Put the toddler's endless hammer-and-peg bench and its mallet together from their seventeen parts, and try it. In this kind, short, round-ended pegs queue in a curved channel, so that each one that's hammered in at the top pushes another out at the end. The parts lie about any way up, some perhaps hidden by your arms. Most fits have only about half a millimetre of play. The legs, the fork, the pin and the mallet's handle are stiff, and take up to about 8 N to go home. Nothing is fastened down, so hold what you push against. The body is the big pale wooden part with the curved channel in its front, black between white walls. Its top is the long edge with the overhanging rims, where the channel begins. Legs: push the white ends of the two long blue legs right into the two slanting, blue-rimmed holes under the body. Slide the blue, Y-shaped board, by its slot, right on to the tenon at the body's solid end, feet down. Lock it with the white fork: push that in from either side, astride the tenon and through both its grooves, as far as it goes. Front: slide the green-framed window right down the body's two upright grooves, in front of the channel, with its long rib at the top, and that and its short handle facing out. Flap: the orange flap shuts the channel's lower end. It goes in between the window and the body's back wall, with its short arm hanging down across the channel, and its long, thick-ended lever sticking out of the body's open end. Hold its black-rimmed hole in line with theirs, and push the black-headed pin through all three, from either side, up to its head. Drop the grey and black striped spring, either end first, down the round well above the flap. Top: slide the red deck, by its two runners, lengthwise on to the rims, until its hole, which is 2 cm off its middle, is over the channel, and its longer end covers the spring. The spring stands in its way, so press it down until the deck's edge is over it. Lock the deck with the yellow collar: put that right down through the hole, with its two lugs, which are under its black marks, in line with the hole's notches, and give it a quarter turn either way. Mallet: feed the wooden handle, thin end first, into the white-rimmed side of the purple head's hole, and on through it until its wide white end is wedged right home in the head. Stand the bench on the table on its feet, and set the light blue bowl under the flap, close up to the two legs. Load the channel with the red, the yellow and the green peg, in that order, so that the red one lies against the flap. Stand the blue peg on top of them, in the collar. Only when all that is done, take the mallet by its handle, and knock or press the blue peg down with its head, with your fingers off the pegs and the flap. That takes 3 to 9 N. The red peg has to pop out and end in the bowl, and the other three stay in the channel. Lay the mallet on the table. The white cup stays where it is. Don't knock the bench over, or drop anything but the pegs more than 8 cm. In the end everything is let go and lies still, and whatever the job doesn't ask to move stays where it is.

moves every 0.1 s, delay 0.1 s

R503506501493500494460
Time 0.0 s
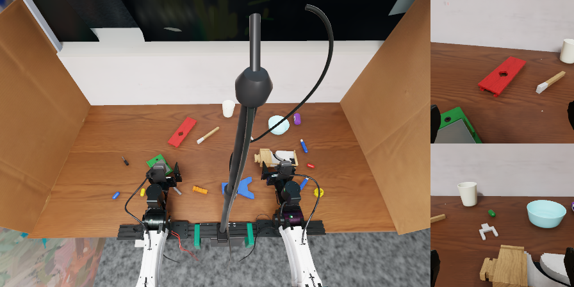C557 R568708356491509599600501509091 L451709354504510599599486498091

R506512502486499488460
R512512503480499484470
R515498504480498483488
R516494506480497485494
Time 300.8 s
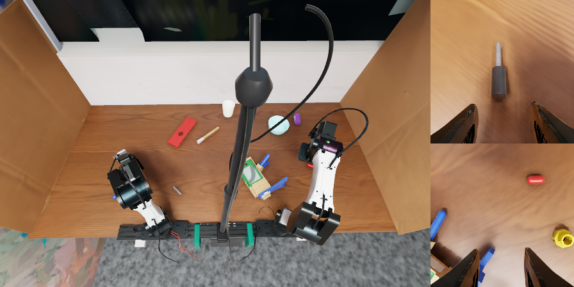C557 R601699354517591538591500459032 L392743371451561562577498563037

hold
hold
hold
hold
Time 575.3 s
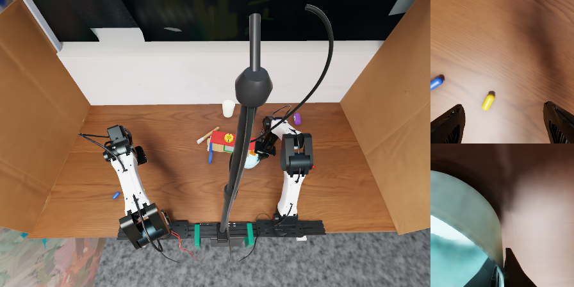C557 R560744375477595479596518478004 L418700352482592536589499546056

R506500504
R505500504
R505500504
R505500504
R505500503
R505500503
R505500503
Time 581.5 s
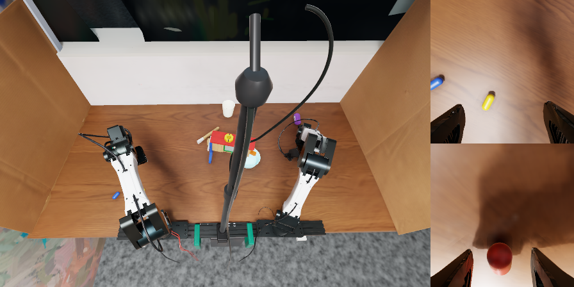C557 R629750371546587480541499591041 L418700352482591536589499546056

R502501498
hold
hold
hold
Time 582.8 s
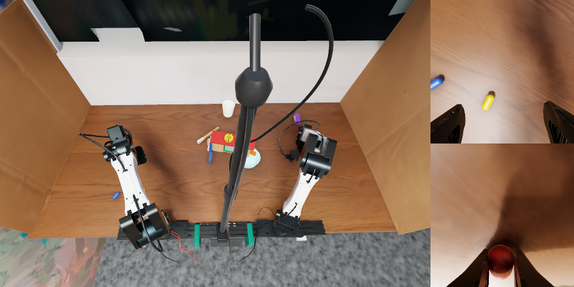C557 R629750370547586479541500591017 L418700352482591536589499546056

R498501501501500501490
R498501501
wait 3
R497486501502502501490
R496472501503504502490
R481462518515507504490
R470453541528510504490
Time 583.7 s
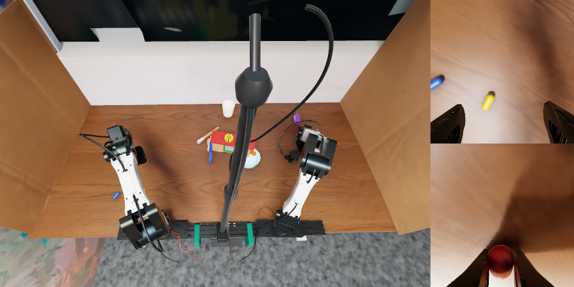C557 R627749368541588477544503590017 L418700352482591536589499546056

R456447557538512506490
R442448563540511509490
R434451559539510513490
R431452553536510516490
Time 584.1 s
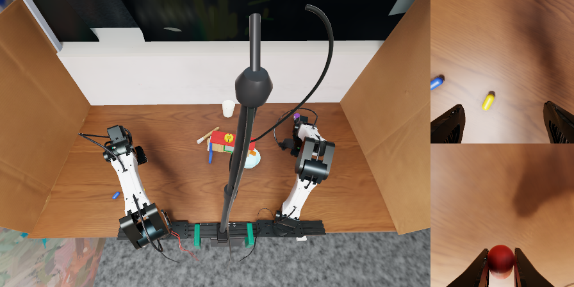C557 R611737384533594507553476581017 L418700352482591536589499546056

R428452543533508520490
R426452536530507522490
R424452527527505525490
R422452522525504526490
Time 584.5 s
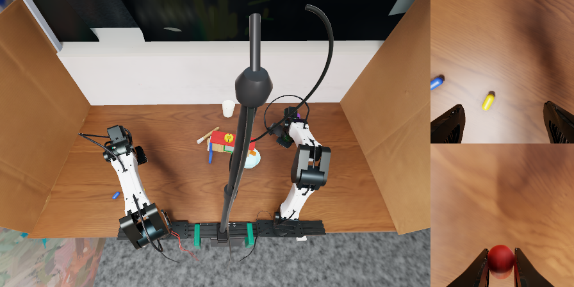C557 R589725397515592536564463568017 L418700352482591536589499546056

R421450514522502528490
R420448508519500530490
R421447501516499531490
R421446496515497532490
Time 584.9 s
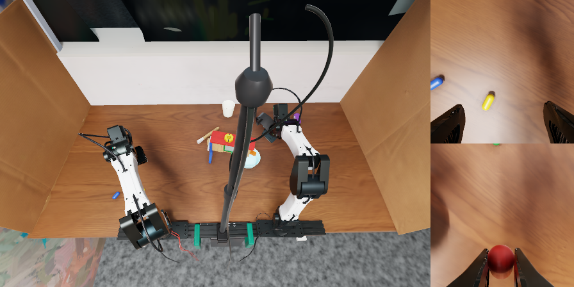C557 R565712401490583555573468560017 L418700352482591536589499546056

R421446488512495533490
R422446481509494533490
R424448474507492533490
R426450469505490533490
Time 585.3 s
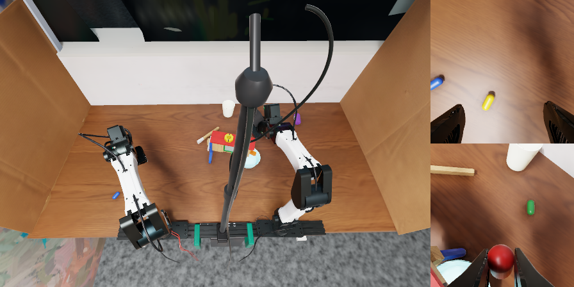C557 R540698398462567564577484562017 L418700352482591536589499546056

R433463464503488530490
R439475462502487526490
R459500470501490516490
R477517480501494507490
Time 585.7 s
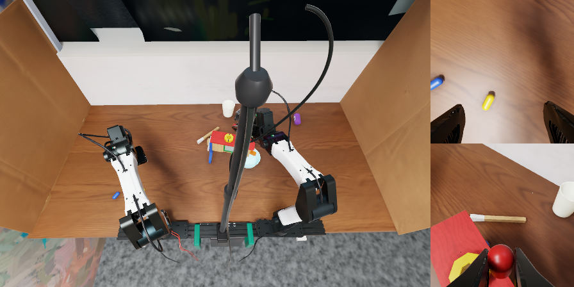C557 R521692389438549560570501572017 L418700352482591536589499546056

R491515489500498502490
R495503493
R495491497503499501490
R496488498503499501490
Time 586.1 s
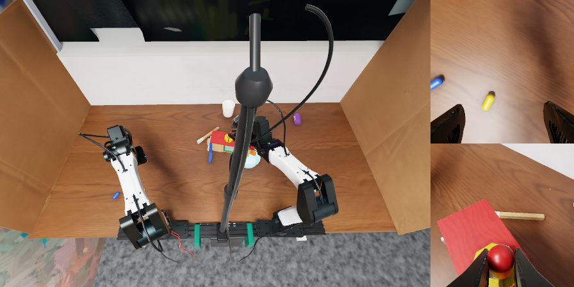C557 R520698387436550559569503572017 L418700352482591536589499546056

R496489498
R497490498
R498490499
R499492500
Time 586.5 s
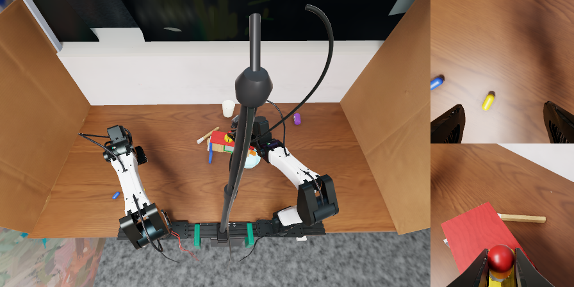C557 R519697386435549559568502573017 L418700352482591536589499546056

R500494501
R500496501
R500495502
R500495502
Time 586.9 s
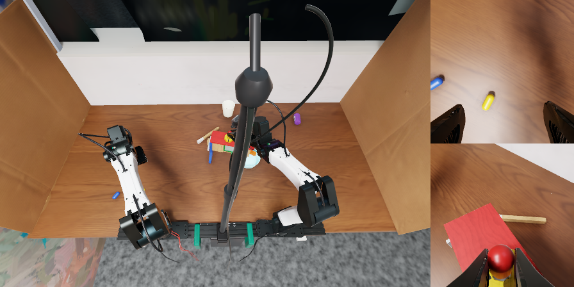C557 R519697386435549559568502573017 L418700352482591536589499546056

R500495502
R500495502
R500497501
hold
hold
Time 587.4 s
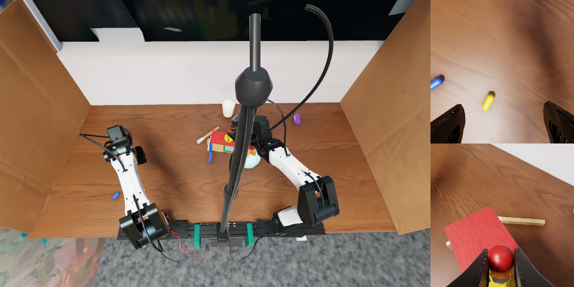C557 R519695386435548559568502573017 L418700352482591536589499546056

hold
R500504500
R500507500
R500511500
R500517499
R500523497
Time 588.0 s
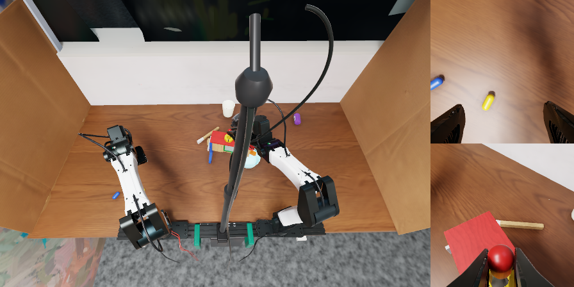C557 R519693387435545561568500573017 L418700352482591536589499546056

R501530495497500499490
R501529495496500498490
R502526495495501498490
R501522496495501498490
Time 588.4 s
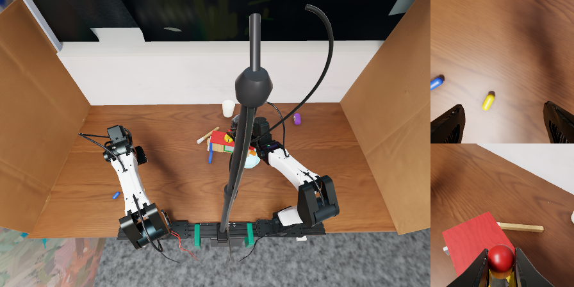C557 R518695387434544561568500573017 L418700352482591536589499546056

R502522496495501498490
R502522497496500498490
R502522497496500498490
R502518498496500498490
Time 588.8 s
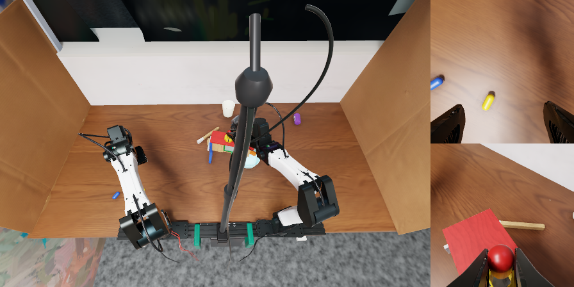C557 R518698386434545560568501573017 L418700352482591536589499546056

R501512499
R501508500
R501505500
R501504500
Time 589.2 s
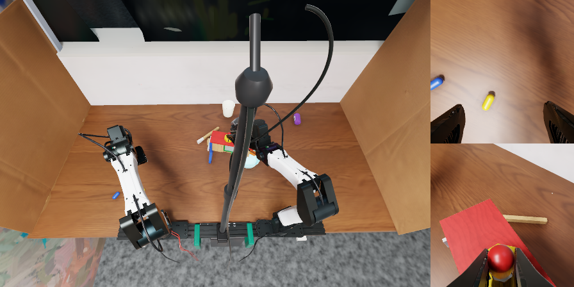C557 R519700386435547559568502573017 L418700352482591536589499546056

hold
hold
hold
hold
